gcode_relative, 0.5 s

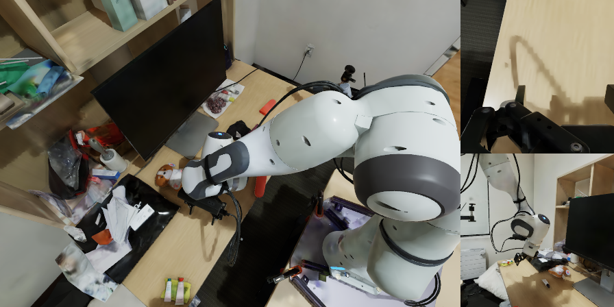R 473 191 102, -10 54 -84, 99 17 -2, 84. Camera 291 279 921, 26 -39 -88, -83 -56 0

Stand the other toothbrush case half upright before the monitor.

G91 G1 X31.0 Y-125.4 Z19.2 A-0.5 B0.0 C-13.9 S83.8
